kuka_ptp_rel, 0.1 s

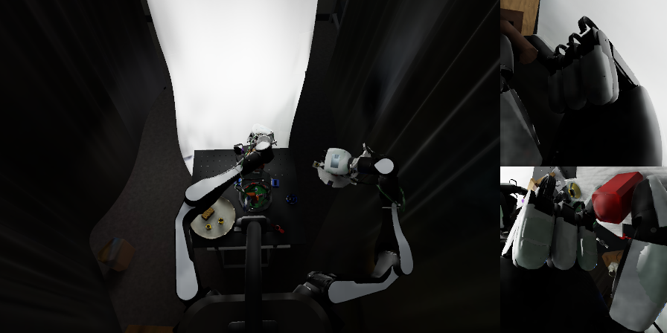R joints 34 -37 77 -154 78 27, 451 -340 216, -1 0 -100, -49 -87 1, 27, tips 40 97 68, 43 48 76, 23 76 1, 39 72 -12, 53 71 -25. L joints 2 -112 106 60 51 10, 594 -42 159, -3 -24 -97, 99 -11 0, 18, tips 34 -94 74, 36 -54 81, 15 -76 10, 31 -76 -4, 44 -76 -15. Camera -127 35 1157, 54 -3 -84, -4 -100 1

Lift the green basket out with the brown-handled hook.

R: GRIP(0.0)
L: PTP_REL {A1 -1.10, A2 1.02, A3 -2.52, A4 -0.42, A5 1.86, A6 0.30}
L: GRIP(0.0)
